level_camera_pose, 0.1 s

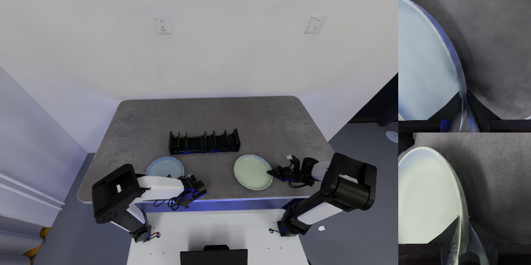R 353 781 373, -61 66 45, 73 68 -2, 6. L -135 778 290, -37 79 49, 45 61 -65, 4. Camera 799, -1 77 64, 100 2 0
R588695343439566545573568498006 L466694323463579549545561435004

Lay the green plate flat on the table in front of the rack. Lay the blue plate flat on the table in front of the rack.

R588695343439565545573569498020 L466694323463579549545561435020
